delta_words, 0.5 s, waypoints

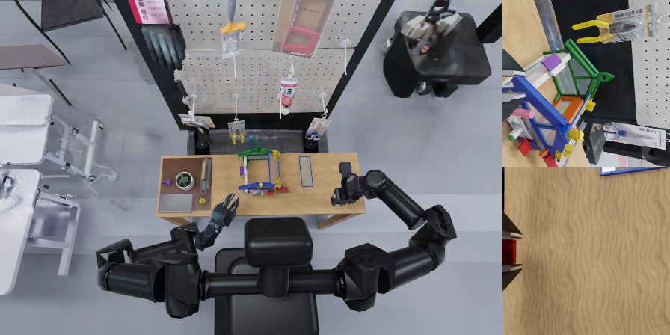R 395 1228 242, -1 99 -11, 100 2 0, 26. L -73 1150 246, 46 33 82, 87 0 -48, 17. Camera 1354, 0 95 32, 100 0 0

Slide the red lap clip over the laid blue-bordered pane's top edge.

R left 111 up 70 away 56 tipaway 11 ccw 32 tipleft 10 close 26 L right 0 tipaway 0
